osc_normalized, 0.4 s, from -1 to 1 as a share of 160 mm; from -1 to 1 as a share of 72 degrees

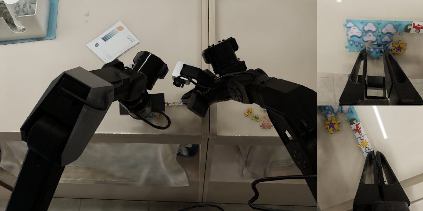R 454 25 19, 21 61 -76, 95 -32 0, 0. L 408 123 25, 21 2 -98, 10 -99 1, 19. Camera 18 -7 862, 44 11 -89, 7 -99 -8

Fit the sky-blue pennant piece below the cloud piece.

[-0.016, -0.004, -0.043, -0.008, 0.009, -0.002, 1.00, -0.009, 0.039, -0.051, 0.000, 0.001, -0.007, 0.68]
